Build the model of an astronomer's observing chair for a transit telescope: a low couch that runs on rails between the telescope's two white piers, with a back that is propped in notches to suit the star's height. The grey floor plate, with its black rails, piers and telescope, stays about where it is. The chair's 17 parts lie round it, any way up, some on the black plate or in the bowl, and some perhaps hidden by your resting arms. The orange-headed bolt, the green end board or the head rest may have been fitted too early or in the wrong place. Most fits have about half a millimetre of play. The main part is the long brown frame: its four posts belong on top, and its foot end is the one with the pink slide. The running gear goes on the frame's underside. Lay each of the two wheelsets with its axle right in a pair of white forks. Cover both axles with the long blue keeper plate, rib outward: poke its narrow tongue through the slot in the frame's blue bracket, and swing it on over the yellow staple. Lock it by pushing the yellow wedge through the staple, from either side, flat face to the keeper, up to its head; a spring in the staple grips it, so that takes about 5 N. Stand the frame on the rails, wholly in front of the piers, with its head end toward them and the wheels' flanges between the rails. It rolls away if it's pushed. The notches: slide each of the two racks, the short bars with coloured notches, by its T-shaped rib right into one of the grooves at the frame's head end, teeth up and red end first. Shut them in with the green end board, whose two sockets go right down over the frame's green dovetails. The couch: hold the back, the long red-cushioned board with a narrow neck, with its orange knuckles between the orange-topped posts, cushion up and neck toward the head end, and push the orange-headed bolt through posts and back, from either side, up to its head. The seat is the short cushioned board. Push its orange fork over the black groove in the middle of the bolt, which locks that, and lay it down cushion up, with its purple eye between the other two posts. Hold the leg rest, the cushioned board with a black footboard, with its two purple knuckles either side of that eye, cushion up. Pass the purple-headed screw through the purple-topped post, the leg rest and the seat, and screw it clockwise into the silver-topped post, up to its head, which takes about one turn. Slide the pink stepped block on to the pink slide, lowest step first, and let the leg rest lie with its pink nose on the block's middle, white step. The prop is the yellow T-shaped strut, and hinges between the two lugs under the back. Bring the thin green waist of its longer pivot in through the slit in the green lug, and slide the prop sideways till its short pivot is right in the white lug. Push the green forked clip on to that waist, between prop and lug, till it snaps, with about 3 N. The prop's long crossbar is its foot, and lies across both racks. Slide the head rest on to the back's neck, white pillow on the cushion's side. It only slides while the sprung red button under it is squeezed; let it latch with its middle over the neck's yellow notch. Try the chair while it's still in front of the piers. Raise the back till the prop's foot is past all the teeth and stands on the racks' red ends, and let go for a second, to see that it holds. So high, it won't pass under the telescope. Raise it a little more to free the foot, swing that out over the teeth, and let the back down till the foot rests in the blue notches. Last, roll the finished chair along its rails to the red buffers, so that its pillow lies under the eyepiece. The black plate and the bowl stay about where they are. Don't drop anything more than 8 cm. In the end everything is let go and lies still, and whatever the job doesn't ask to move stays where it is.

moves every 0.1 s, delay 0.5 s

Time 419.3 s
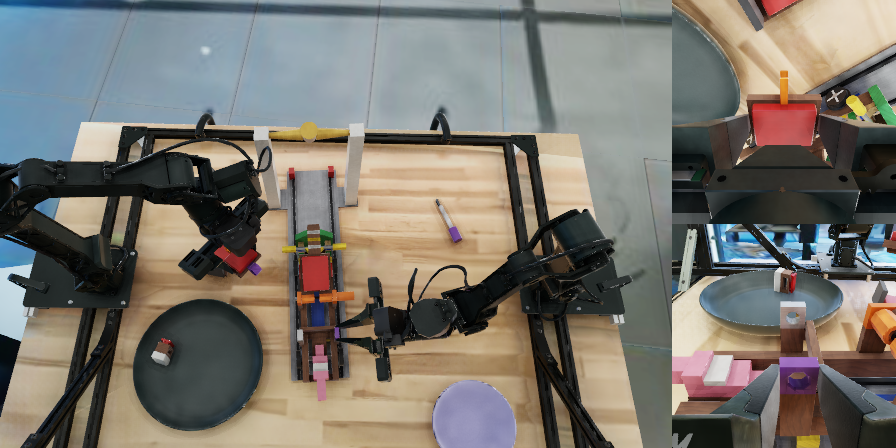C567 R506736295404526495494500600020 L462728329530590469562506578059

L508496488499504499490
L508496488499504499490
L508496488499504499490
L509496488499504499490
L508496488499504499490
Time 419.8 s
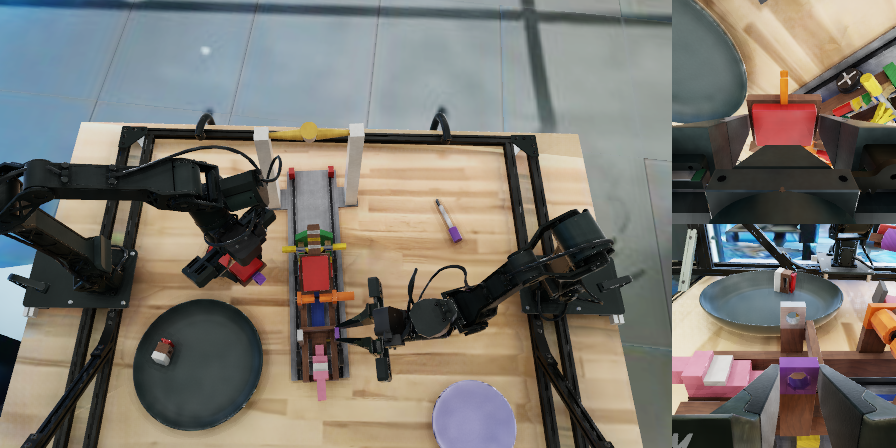C567 R506736295404526495494500600020 L465726323529590466567506574059

L505497492
L506498492500503500490
L508498490500504500490
L510497489499505499490
L510498489499505499490
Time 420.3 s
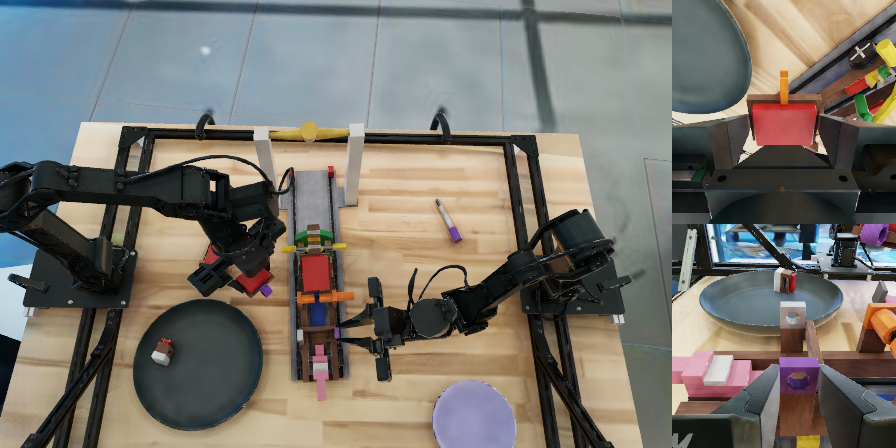C567 R506736295404526495494500600020 L469724317528589463572506569059

L510498489499504499490
L510497488499504499490
L509498489499505499490
L510498489499505499490
L506499493499503499490
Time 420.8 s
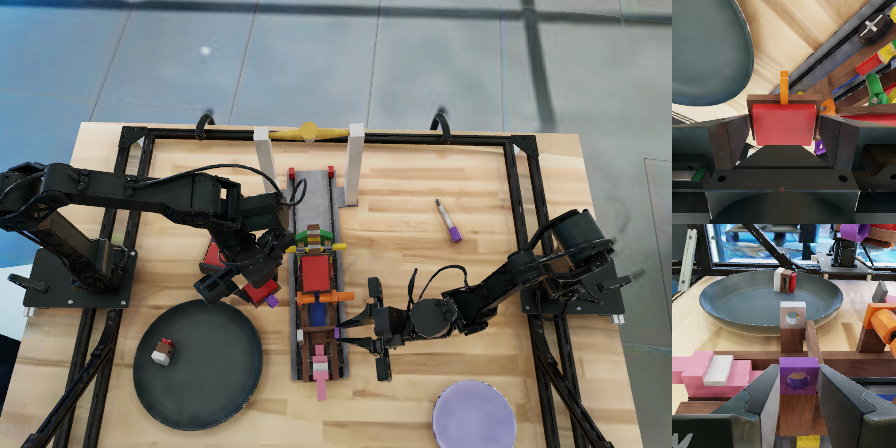C567 R506736295404526495494500600020 L473723313526588460577507564059

L507499493499503499490
L510500492499505499490
L511500490499506499490
L511500490499506499490
L512500491499506499490
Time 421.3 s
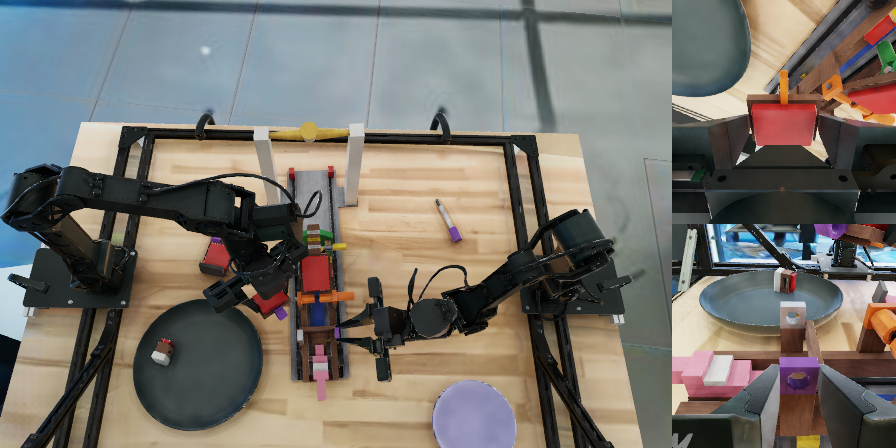C567 R506736295404526495494500600020 L477722307524587457581506558059

L512500491499506498490
L510500491499506499490
L511501493499506499490
L512503493498507499490
L513503493498508498490
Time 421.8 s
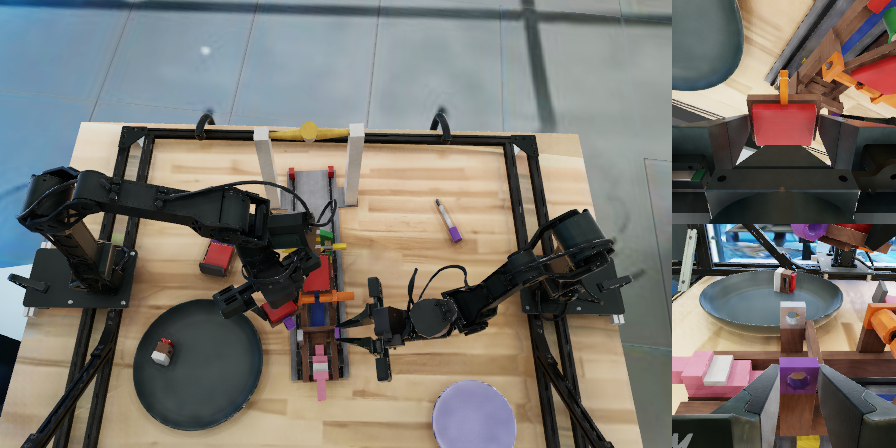C567 R506736295404526495494500600020 L482722303521586453586506550059

L513503494498508498490
L511503494499507498490
L508502496499505499490
L508502498499505499490
L508504499498506499490
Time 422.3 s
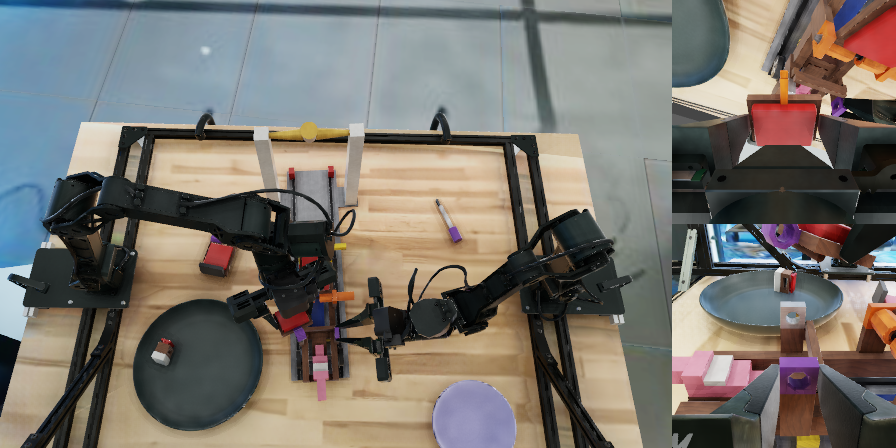C567 R506736295404526495494500600020 L488723299517584449591506540059

L508504500498506498490
L506504500499506499490
L506504500499505499490
L505503500499505499490
L505504500499504499490
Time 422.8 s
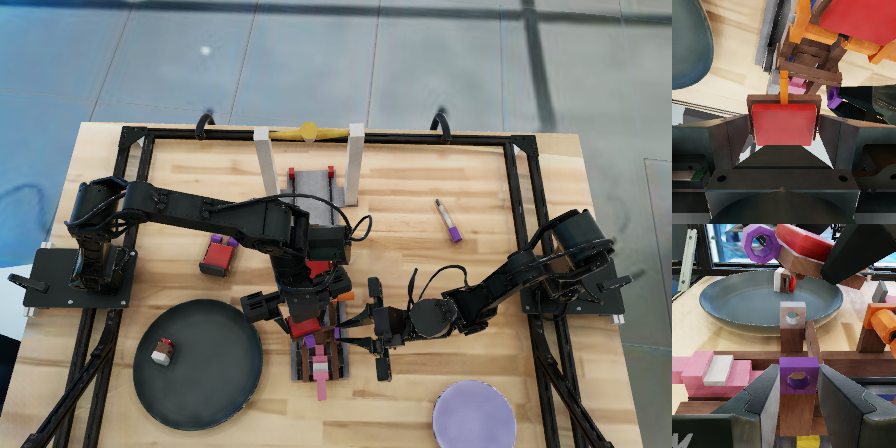C567 R506736295404526495494500600020 L492725297514582445595504530059

L504503500499504499490
L503503501499504500490
L503502502499504499490
L502503504499504499490
L502503503499505499490
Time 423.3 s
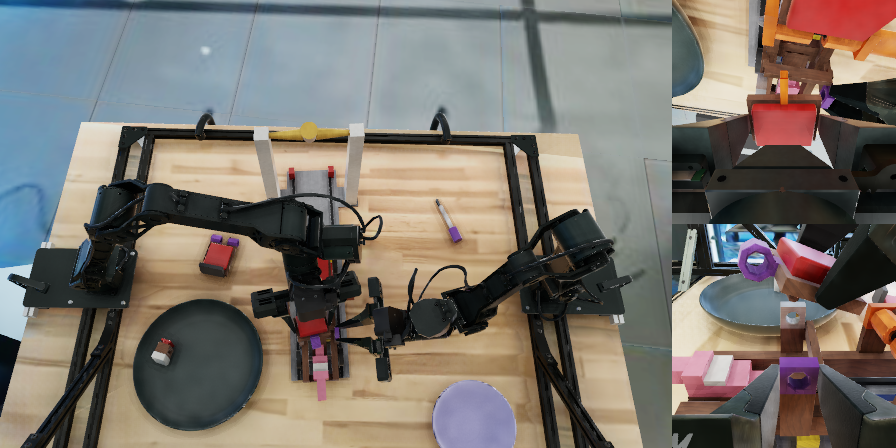C567 R506736295404526495494500600020 L495727297510581442598503521059

L502503503499505499490
L502503503499505499490
L502503503499504499490
L503503503498504499490
L502503502498504500490
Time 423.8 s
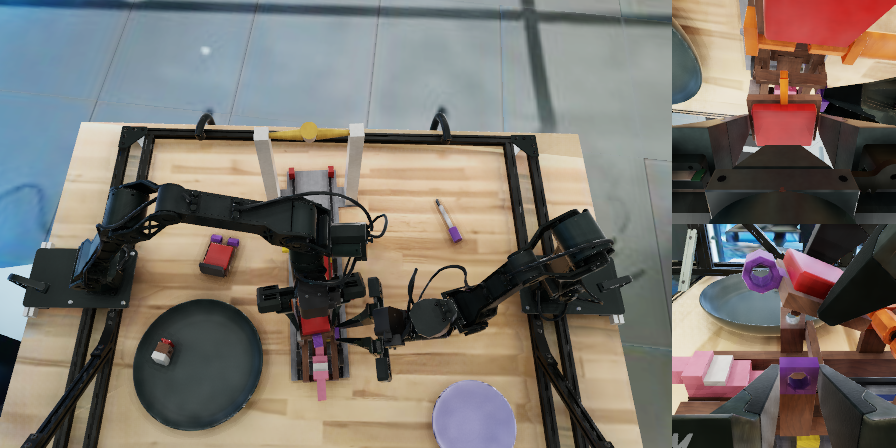C567 R506736295404526495494500600020 L497728298507579440599502514059

hold
hold
hold
hold
L499501501
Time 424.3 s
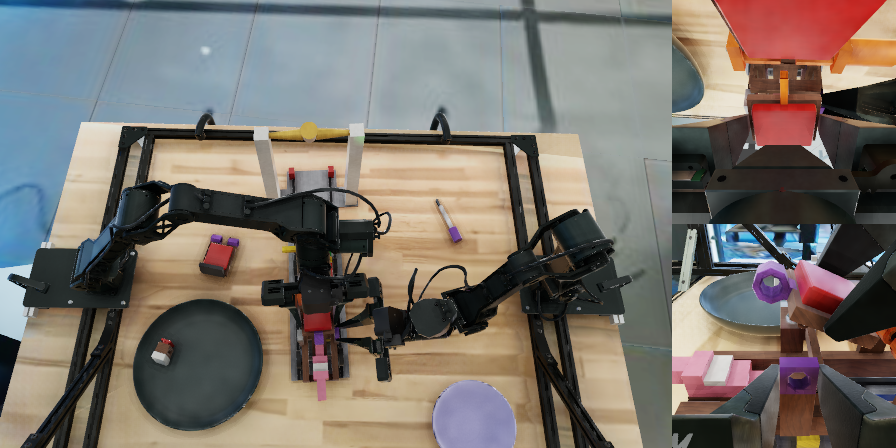C567 R506736295404526495494500600020 L498730299503578437600501507059

L499502504500500499490
L499503504
L499502504
L499501503
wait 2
L500501502
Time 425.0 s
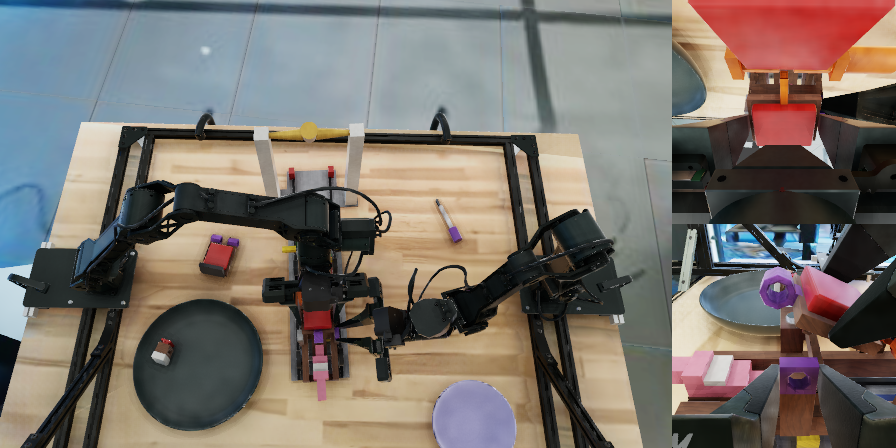C567 R506736295404526495494500600020 L497731301503577437600501506059

L500502504
L500501503
hold
hold
hold
L501500500
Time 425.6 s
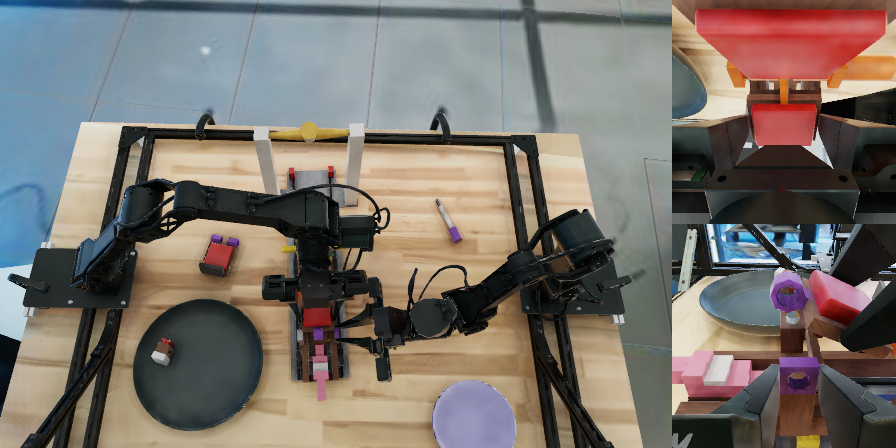C567 R506736295404526495494500600020 L497731302503577437600501506059

L501500500
L501500500
L500501502
L499502503
L499502503
hold
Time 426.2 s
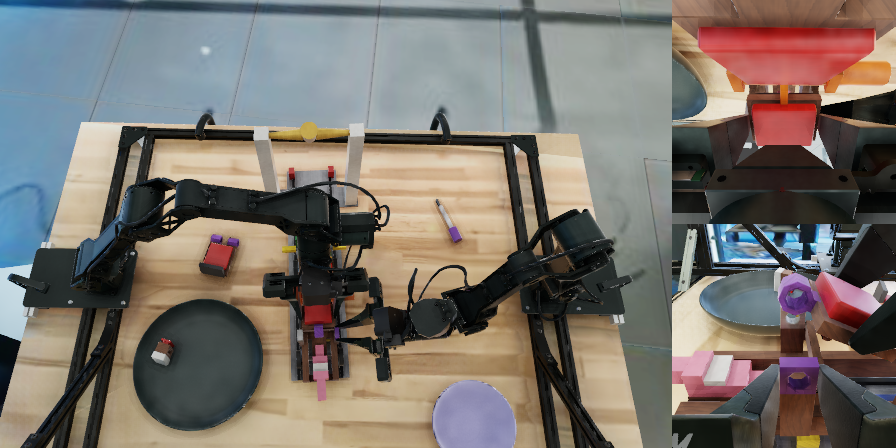C567 R506736295404526495494500600020 L498731302503577437600501506059

hold
hold
hold
L500500501
L499501502
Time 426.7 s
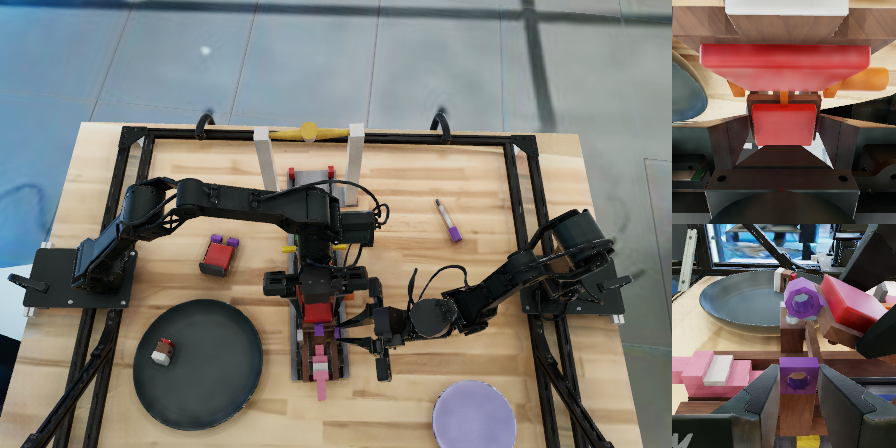C567 R506736295404526495494500600020 L498732303503577437600501506059

L499502504
L499501504
hold
hold
hold
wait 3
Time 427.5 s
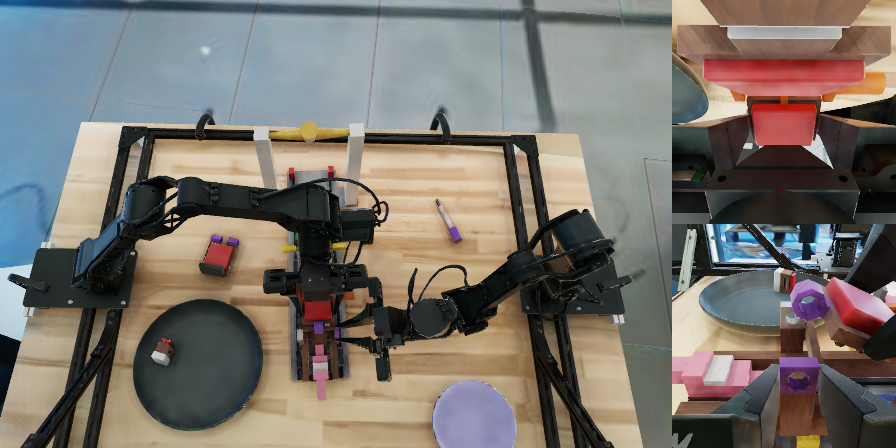C567 R506736295404526495494500600020 L498732304503577437600500506059

hold
R500500500500500500519
R500500499500500500519
R500500500500500500516
hold
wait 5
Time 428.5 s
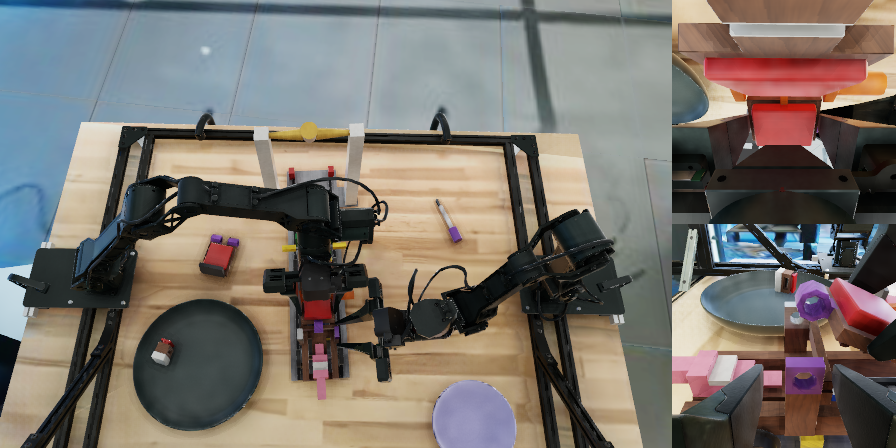C567 R506736295404526495494500600037 L497732305503577437600501506059

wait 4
R505499500 L501501499505500500490
R508498500 L500503498509500500490
R510498500 L500503499511500500490
R508498501 L501503500509499501490
R508498500 L500503500508499501490
R507497500 L499503500508500501490
R506498500 L500502500507500500490
R505498500 L500502500506500501490
R505499501 L501502500506499501490
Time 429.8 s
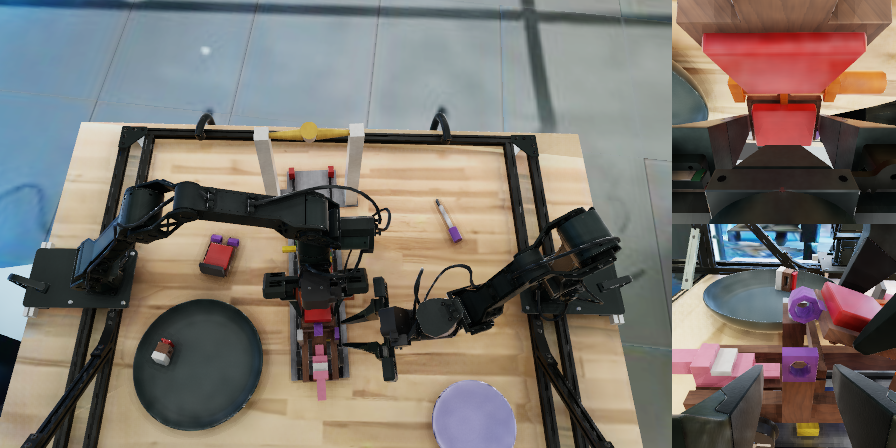C567 R510735295404526494494499600037 L498733304503585447600500505059

R505498500 L500502500506499501490
R504499501 L500501501504500500490
R503499501 L500502501504500500490
R504498500 L501502501505499500490
R504498501 L501501500505500500490
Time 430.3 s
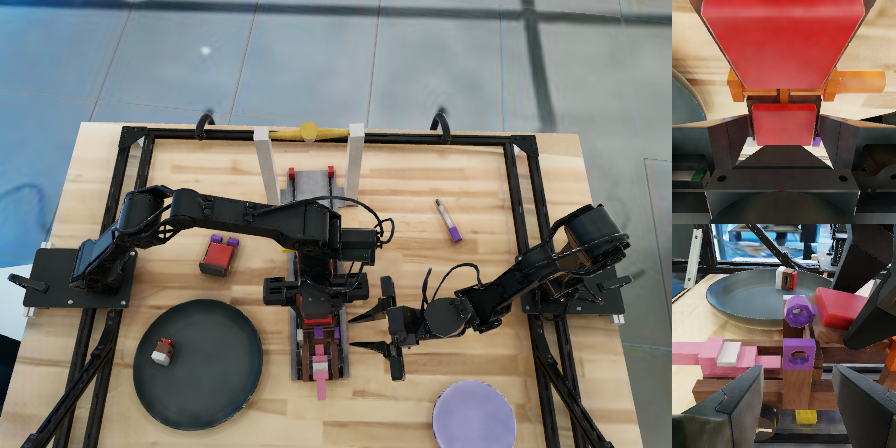C567 R513734295404526494494499600037 L497735304502590458600500505059

R505499500 L500501500505500500490
R505499500 L500502500505500501490
R505498500 L500502501506500501490
R505499501 L500502500506500501490
R504499501 L500502500504499500490
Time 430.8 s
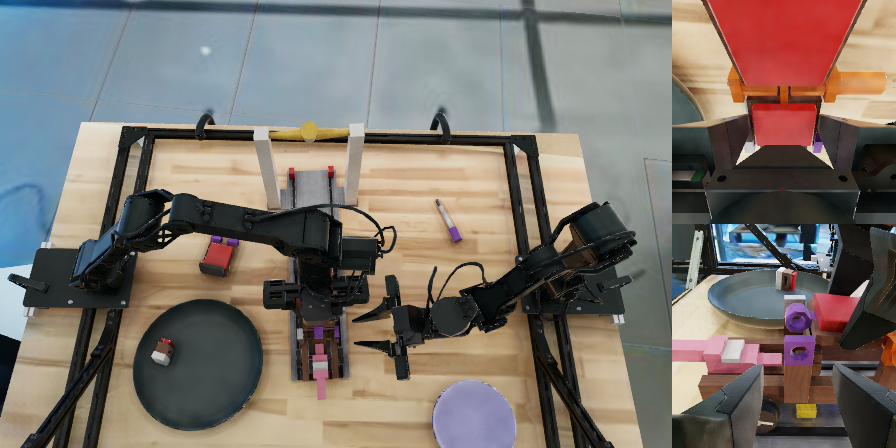C567 R515734295404526494494499600037 L498735304502594465600500506059

R502500500
hold
hold
hold
hold
